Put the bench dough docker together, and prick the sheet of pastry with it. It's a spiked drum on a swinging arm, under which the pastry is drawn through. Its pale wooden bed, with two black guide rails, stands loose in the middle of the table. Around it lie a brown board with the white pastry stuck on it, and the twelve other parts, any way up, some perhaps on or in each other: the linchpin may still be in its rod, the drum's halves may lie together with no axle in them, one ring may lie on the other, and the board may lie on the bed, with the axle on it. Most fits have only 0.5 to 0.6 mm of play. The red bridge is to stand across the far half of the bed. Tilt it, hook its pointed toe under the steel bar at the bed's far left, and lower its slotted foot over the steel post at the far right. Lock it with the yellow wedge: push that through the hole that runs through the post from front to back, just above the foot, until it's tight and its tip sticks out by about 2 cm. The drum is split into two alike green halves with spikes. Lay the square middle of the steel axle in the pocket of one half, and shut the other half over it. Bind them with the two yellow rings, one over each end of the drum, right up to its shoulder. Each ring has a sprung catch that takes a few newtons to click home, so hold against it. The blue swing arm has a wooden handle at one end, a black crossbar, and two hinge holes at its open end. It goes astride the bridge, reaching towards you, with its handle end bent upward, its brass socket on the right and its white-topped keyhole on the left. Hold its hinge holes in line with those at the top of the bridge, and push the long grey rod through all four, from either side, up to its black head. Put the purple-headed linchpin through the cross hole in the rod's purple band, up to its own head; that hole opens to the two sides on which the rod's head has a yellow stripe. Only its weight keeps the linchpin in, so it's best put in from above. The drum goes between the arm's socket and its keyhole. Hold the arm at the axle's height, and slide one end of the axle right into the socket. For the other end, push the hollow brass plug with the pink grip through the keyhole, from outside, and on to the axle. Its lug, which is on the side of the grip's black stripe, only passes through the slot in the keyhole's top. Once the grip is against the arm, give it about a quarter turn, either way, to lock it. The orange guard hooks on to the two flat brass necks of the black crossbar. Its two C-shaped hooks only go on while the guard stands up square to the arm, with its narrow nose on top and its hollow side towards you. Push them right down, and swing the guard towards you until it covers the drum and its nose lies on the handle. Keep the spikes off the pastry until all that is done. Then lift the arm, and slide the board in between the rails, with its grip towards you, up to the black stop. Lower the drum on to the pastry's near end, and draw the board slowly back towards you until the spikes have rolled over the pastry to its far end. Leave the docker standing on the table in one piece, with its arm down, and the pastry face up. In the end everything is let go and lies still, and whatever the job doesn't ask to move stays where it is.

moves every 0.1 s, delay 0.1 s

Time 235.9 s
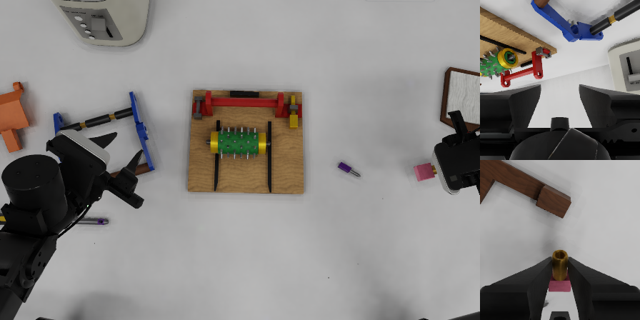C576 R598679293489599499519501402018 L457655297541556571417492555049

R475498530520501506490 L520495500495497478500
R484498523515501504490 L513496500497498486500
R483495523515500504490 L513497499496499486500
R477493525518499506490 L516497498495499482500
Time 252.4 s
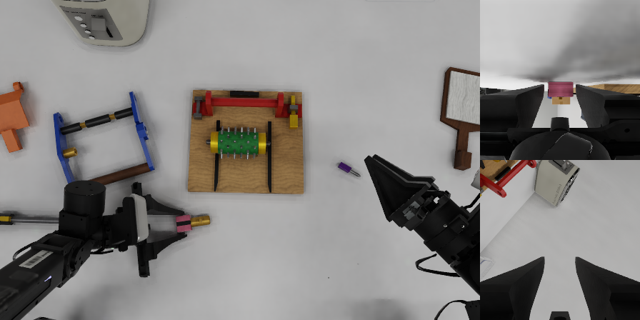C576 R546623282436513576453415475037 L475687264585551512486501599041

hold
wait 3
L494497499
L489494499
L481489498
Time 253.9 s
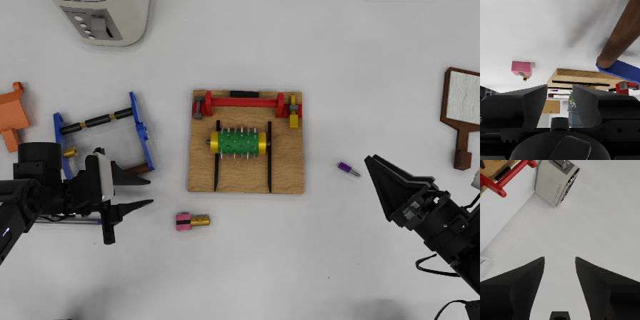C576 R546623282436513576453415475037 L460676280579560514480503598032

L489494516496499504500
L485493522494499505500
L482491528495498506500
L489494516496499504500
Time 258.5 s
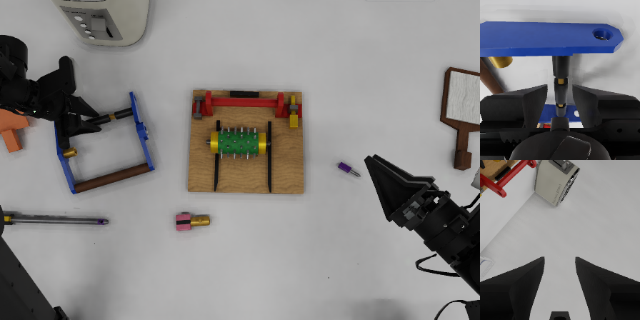C576 R546623282436513576453415475037 L431684316552585496472522593032

L504503502
L503501502
L501499502
L501499501
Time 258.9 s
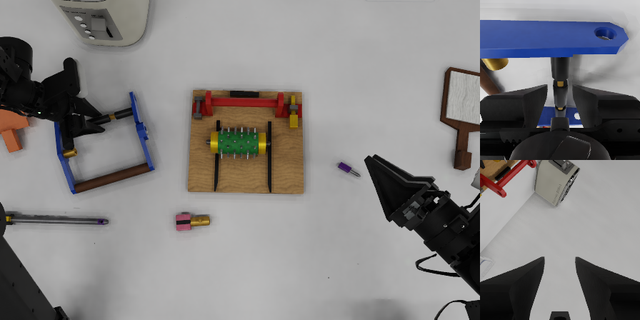C576 R546623282436513576453415475037 L432686316552585496472521593032

hold
L501498501
hold
hold
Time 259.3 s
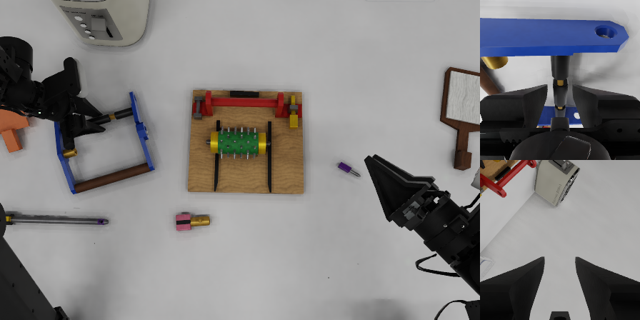C576 R546623282436513576453415475037 L432686316552585497471521593032

hold
hold
L500500500500500500468
L500500500500500500468
L500500500500500500483
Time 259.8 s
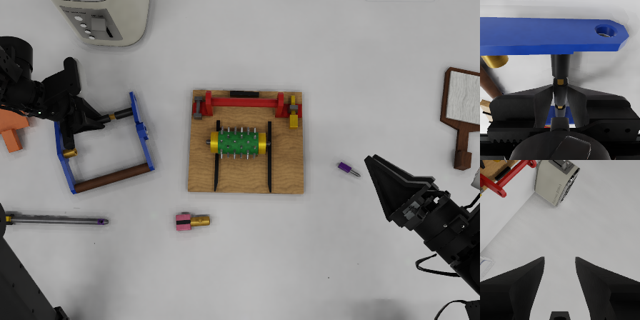C576 R546623282436513576453415475037 L432685316552585497471521593017

L500500500500500500485
L500500500500500500485
L500500500500500500485
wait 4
R494496496500497501500 L500496500
R489492493500495503500 L500491500
R478483484500489507500 L500481500
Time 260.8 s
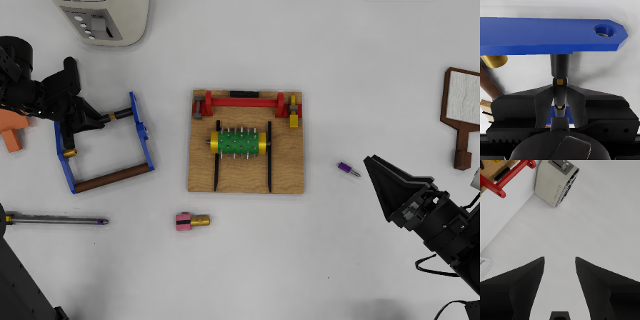C576 R545622282435513575454415475037 L432685316552586497471521593016

R470476477500485509500 L501474498
R470474474500483510500 L506474493498498497490
R474476474499484509500 L511477489497497495490
R480482479499487507500 L512482490497496494490
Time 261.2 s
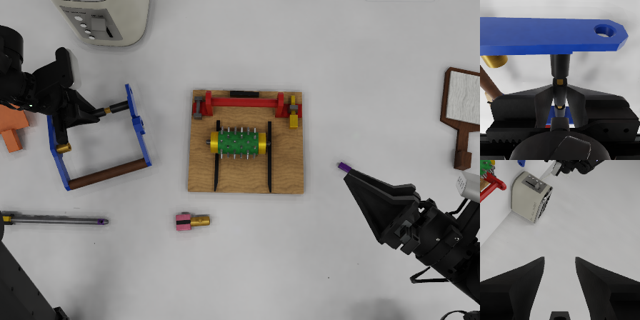C576 R535615274422505562468411467037 L433677316552585498470520593016

R479484482499489506500 L520481487496494490490
R477484483498489506500 L526479482495491487490
R483487488499492505500 L522481486496493489490
R482492499499496503500 L522480488496492488490
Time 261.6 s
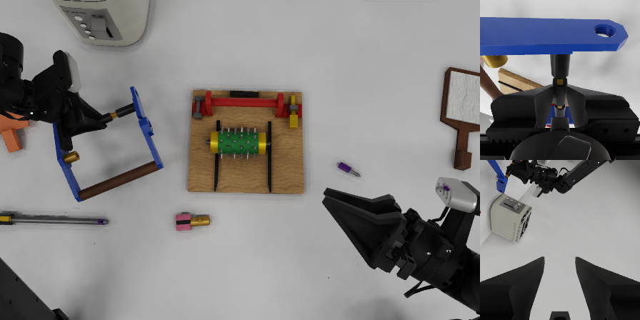C576 R527609268413499550480409464037 L439670311561580498466528590016

R477495507500498502500 L524479485495490487490
R482496508 L521481488496492489490
R488495506 L522479489497492488490
R490494505 L523478485496490486490
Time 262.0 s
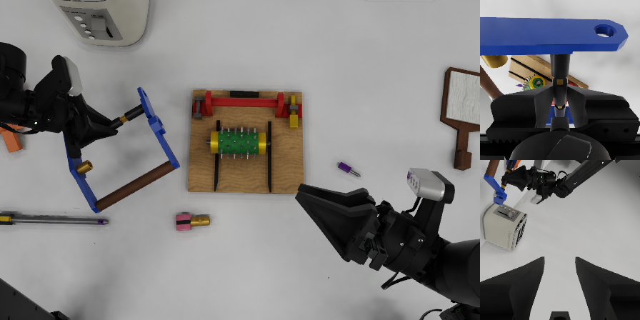C576 R519609269412499547482408465037 L447664306570572501461537585016

R493497505 L519480489497492488490
R497498503 L520478491497492487490
R499497500 L523477487496490485490
R500497500 L519480490497493488490
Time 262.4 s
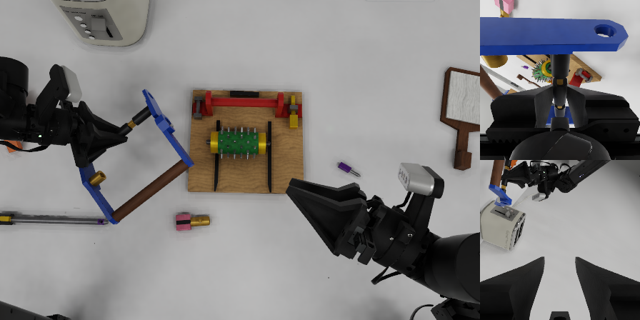C576 R517608271412498547482408464037 L452658301577564505458544579016

R500497500 L519477493497492487490
R500498500 L521476490496490486490
L527469487496489482490
L528467489496489481490
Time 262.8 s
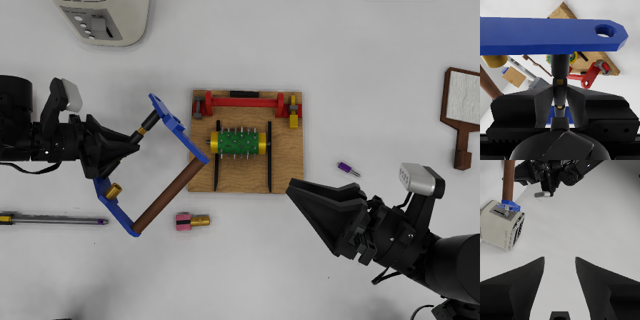C576 R517608271412498547483408464037 L461650295585551512456556570016

L527468492496489482490
L526468492496489482490
L526467493496489482490
L526466493496489483490
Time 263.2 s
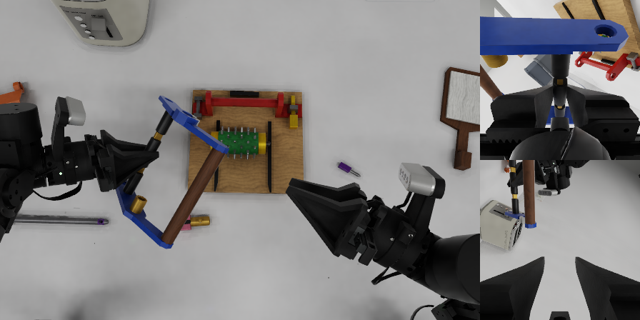C576 R517608271412498547483408464037 L471641289591534523459570559016

L526465494496488483490
L524465496497487484490
L513474501499490489490
L513478504500491491490
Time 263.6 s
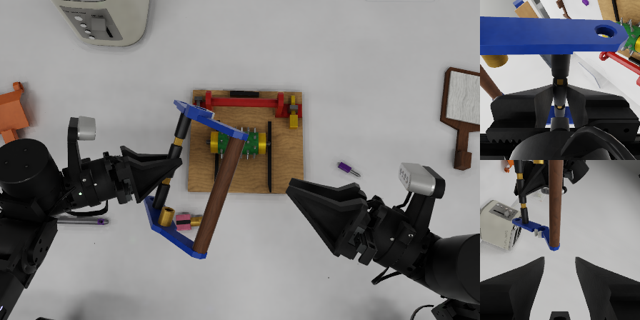C576 R517608271412498547483408464037 L480632285593519532467581549016

L516482505500492492490
L513483504502494493490
L510486509504495496490
L511490511504496498490
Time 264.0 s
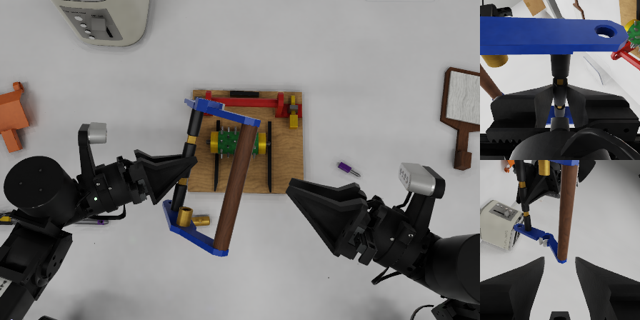C576 R517608271412498547483408464037 L486629285592514536470585543016

L511490511505497498490
L509488510506497498490
L507487509506497498490
L504488507505497498490
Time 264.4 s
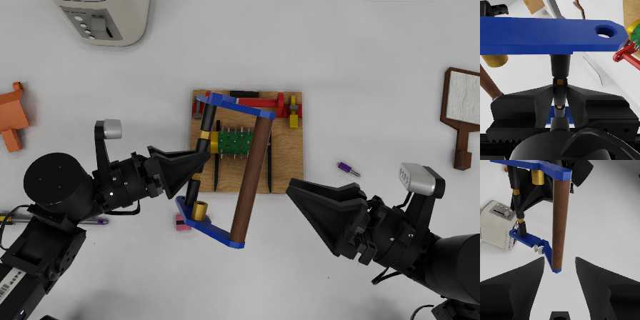C576 R517608271412498547483408464037 L490629287592514537470586542016

L503488508505497498490
L504489508505498498490
L506488508506498498490
L505488508506498498490
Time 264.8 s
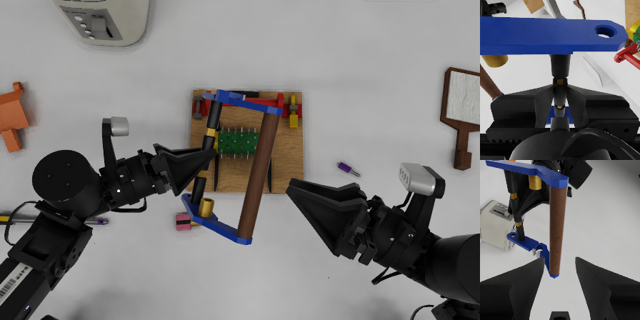C576 R517608271412498547483408464037 L492630288592514537470586542016

L502487507506497498490
L500488506505497498490
L499488505505498498490
L499487505505498498490
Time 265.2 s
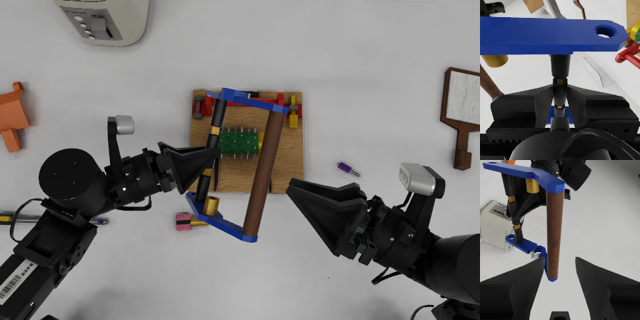C576 R517608271412498547483408464037 L493630288592514537470586542016

L499488505505498498490
L499488505505498498490
L499491504504498498490
L499494503503499499490
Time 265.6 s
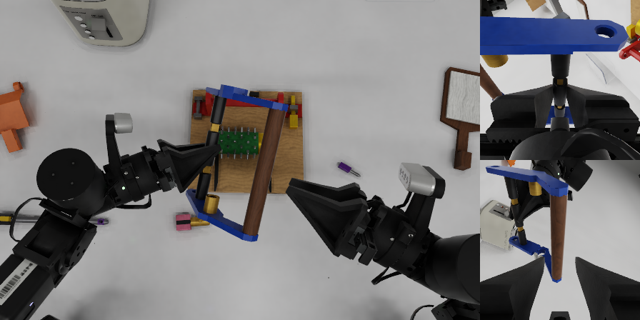C576 R517608271412498547483408464037 L493628289592512538470585544016

L499497502
hold
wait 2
R496499502
R492499504
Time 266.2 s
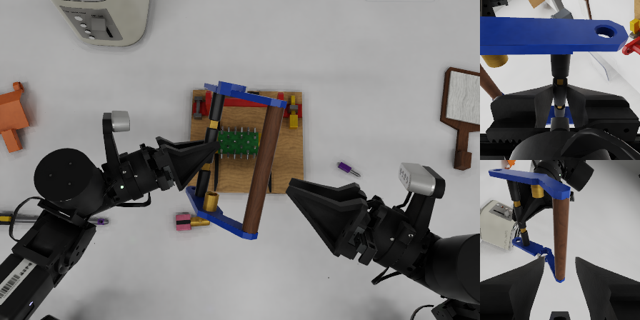C576 R517608271412498547483408464037 L493627289591511539471584545016

R488499506
R487499507
R492499505
R493498504500500501500
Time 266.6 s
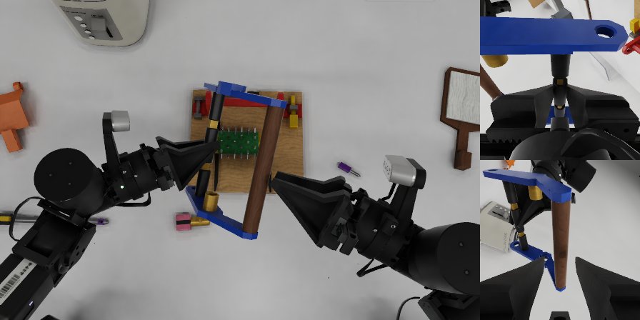C576 R512608273412498547483408464037 L493627289591511539471584546016

R493498504
R492499505
R494499504
R494499503
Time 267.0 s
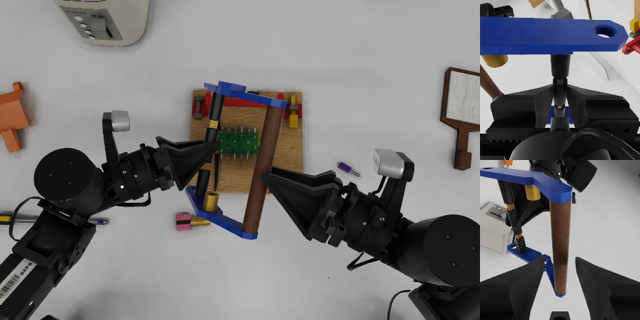C576 R510608275412498547483408464037 L493627290591511539471584546016

R494499503
R493499504
R496499502
hold
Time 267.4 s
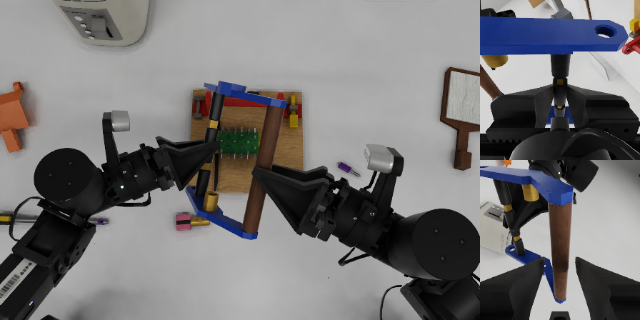C576 R507608276412498547483408464037 L493627290591511539471584546016

hold
hold
hold
R500500500500500501463
R500500500500500501463
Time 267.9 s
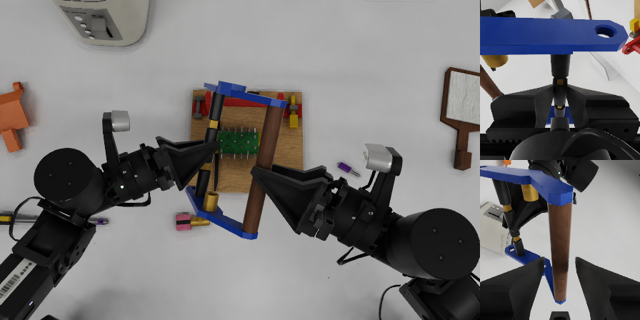C576 R507608276412498547484408464030 L493627290591511539471584546016

R500500500500500500478
R500501500500500500482
R500501500500500500482
R500500500500500500482
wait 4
L500501500499499500516
L500501500499499500516
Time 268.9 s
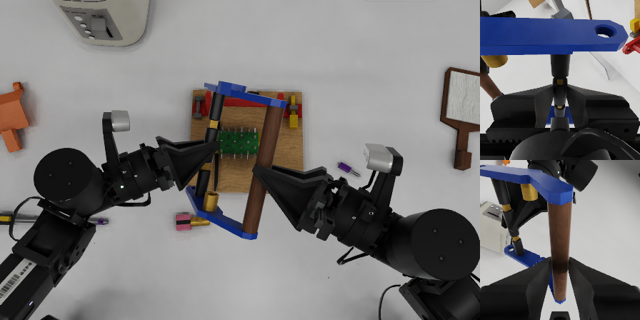C576 R507607276412497547484408464019 L493627289591510539471584546017

L500501500499500500513
R500496500 L500503499
R500496500 L500503499
R500496500 L500503499
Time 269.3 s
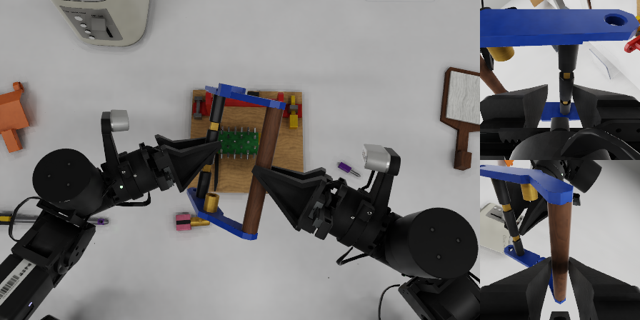C576 R507609276412499547483408465019 L493626290591510540471584546031

R500496500 L500503499
R500497500 L500502500
R500498500
hold
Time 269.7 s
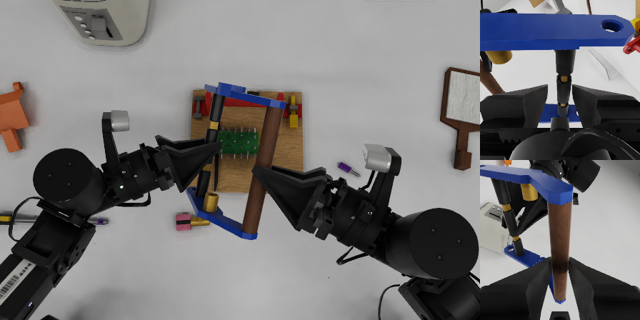C576 R507608276412498547483408465019 L493626289591510539471584546031

hold
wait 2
L494500497
L489499495
L480499492
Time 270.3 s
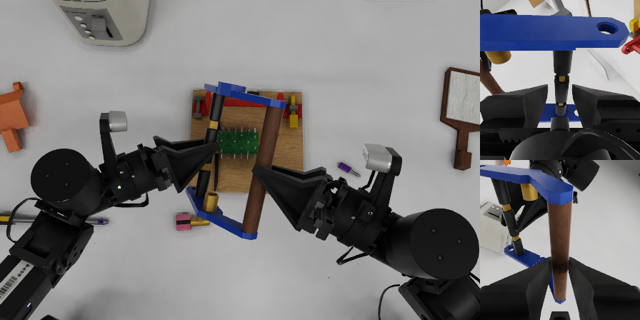C576 R507608276412497547484408465019 L492626289591510540471584545031

L473500490499499501500
L471506502495495503511
R500500500500499499490 L471511514492492504511
L483510512494494503506
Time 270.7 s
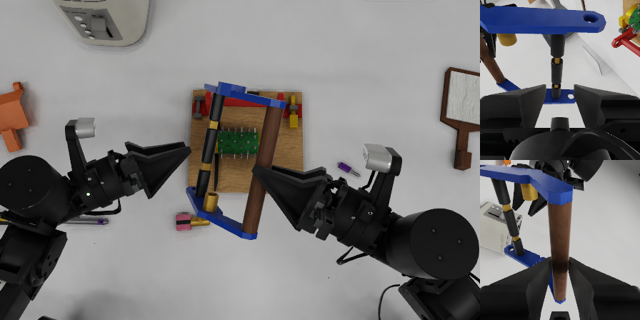C576 R507608276412497547484408464019 L481626289589513544468586540038

R501502498498498496490 L485511514494494504500
R502505497497496492490 L480511520493491504500
R503506497497496492490 L479513521492491504500
R504508496496494490490 L478514519491491505500
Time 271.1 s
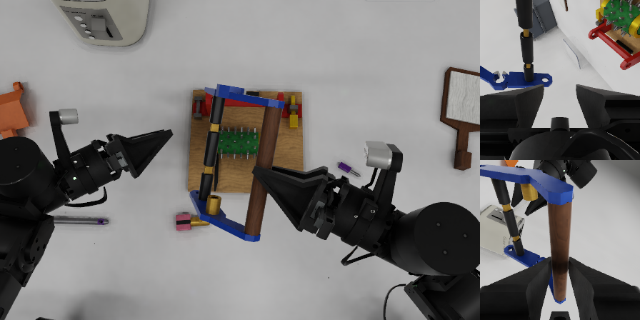C576 R508607276411502545480408466019 L474631296584522550461588527041

R505510495495493487490 L474515520491490505500
R505509494496493487490 L476514517492490505500
R504512493496492487490 L475516515491490505500
R505513493496491486490 L472516516490490505500
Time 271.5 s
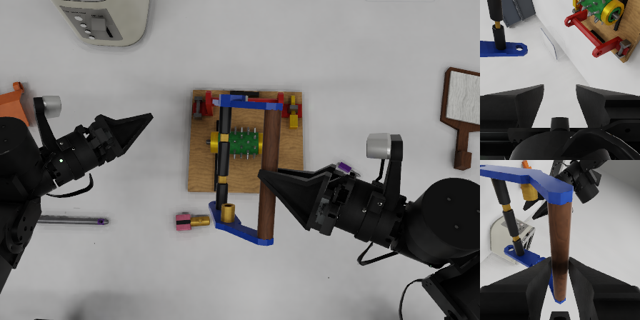C576 R510609275409517538470410468019 L465636303576533557454588511041

R505511494496492487490 L475515514491491504500
R505512493497492487490 L474516511490491504500
R505513492497491486490 L470516510489490504500
R504512493497492488490 L472515509491491504500
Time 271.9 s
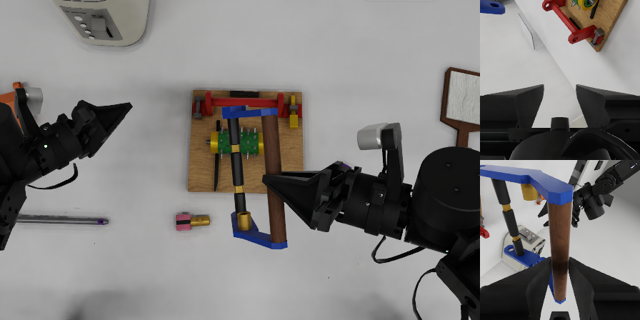C576 R511611274410532530459415468019 L455642308567544560450586493041

R504512493498492487490 L472516506490491504500
R504512493499490486490 L469517506489491504500
R505512493499491488490 L472515504490492504500
R505514493498491487490 L472515501489492503500
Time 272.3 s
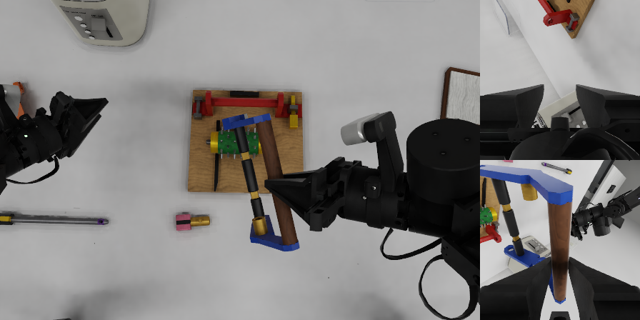C576 R513613273414547521449422464019 L444648311557555561449582475041

R505513494499491486490 L468516500488491503500
R504512495499492488490 L472515499489492503500
R505514494500492487490 L472516496489492503500
R504514494500490486490 L468516495487492503500
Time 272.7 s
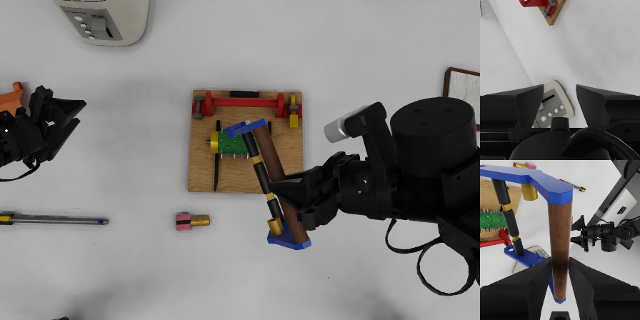C576 R514616273421559515441431458019 L433653312549564558451576457041

R503513495500492488490 L472514495489493503500
R503514495500492487490 L473514491488493502500
R503513496501490486490 L470515488487492501500
R503512496501492488490 L474514489488493501500
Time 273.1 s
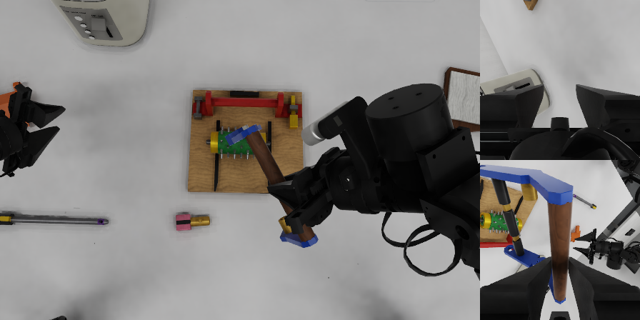C576 R514619273430571509436443449019 L421658310542573553455568442041

R504514496501492488490 L475513486487493501500
R503514496502490487490 L471513484486492500500
R503513497501492489490 L475512485488494500500
R503514497502492488490 L478512482487494500500
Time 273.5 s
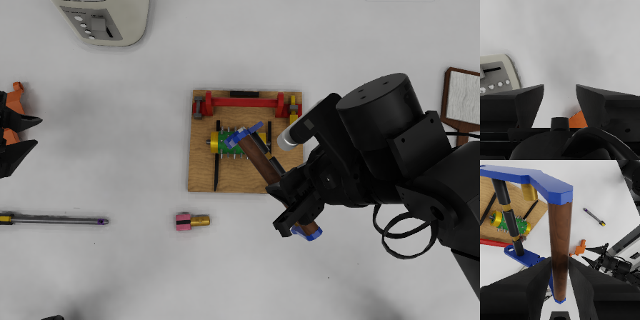C576 R514622274440580507434455440019 L410662306537581545463558427041

R502514498504491487490 L475511478485493499500
R502513498502492489490 L478510481487494499500
R502513499502492489490 L480510478486495498500
R502514500504491488490 L478511474485494497500
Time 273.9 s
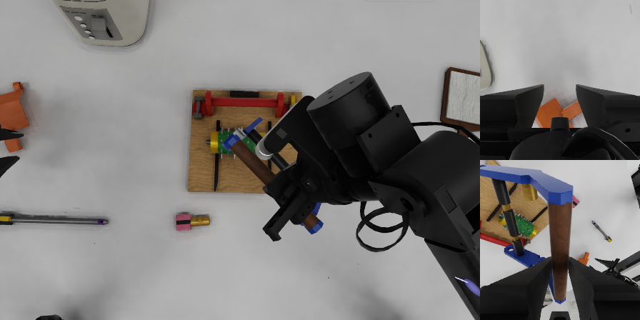C576 R513625275450586507436468431019 L401666300535587535471546416041

R502513499503492489490 L482510477487495498500
R502513500504492489490 L484512475486495497500
R501514502505490488490 L483514472485495496500
R501513501504492490490 L485513474487495496500
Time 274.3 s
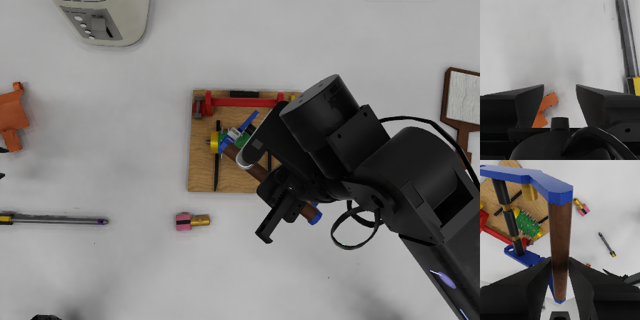C576 R512628277459591509441482422019 L393670292536590525480533408041

R502514502505492490490 L487512472486496495500
R501515504507490488490 L486512470485495494500
R500514504505492490490 L488511472487496495500
R500514505506492490490 L490509470487496493500
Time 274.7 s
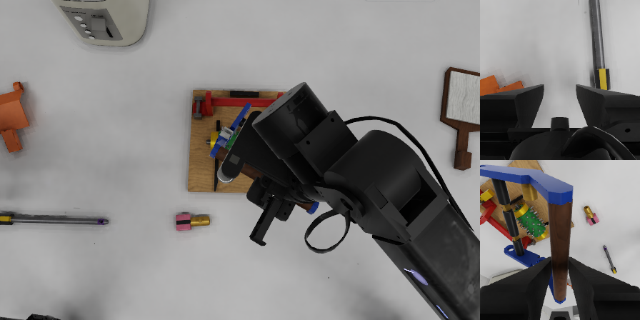C576 R510632279468594514449495414019 L386675283540591513489519402041

R499515506509490489490 L490508466485495491500
R500514505506492491490 L494507472488497493500
R499514506507491491490 L498504479491499494500
R498516508510490490490 L499502482492499494500
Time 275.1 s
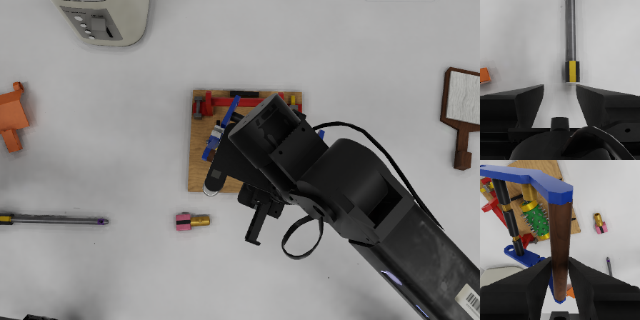C576 R508635281474594521459509409019 L381678274546589504496507400041

R496518510513488489490 L500502485493499496500
R496516511513487490490 L503500491496500498500
R496514513514487491490 L505499495498501498500
R495515514515486491490 L504499496498501498500
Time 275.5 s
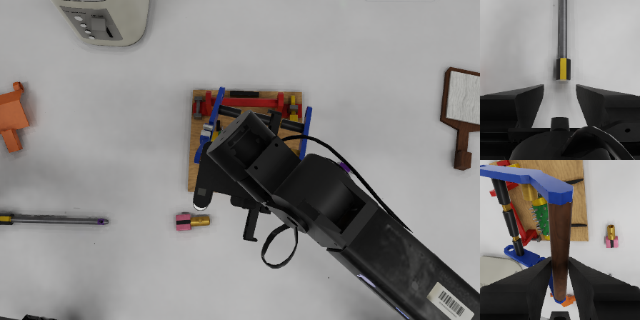C576 R505641285480593532476527407019 L380679271548588501498502400041

R495516513515487492490 L504498496
R496514511513489493490 L504498496
R499509508508494495490 L503499497
R502509505504497497490 L502500498
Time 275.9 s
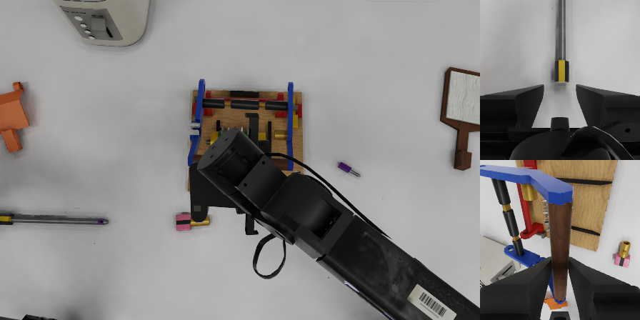C576 R502647289481588544494543410019 L381679270549587500498502400041

R504511502502499497490
R504511501501500497490
R504509501
R504508501501500498490
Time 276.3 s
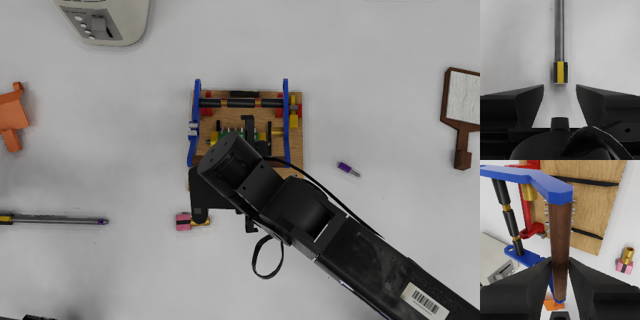C576 R501650290480587546497546411019 L381678270550587500497501400041

R505509500
R505509500
R505508500
R505505500
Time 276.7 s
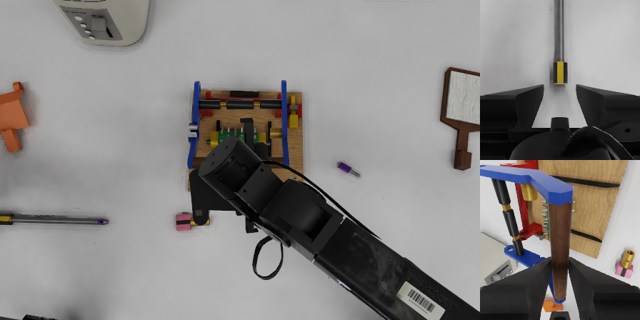C576 R501652290480586546498547412019 L381679270550587500497501400041

R505503500
R505502500
R505502500
R505502500
R505503500
R505503499
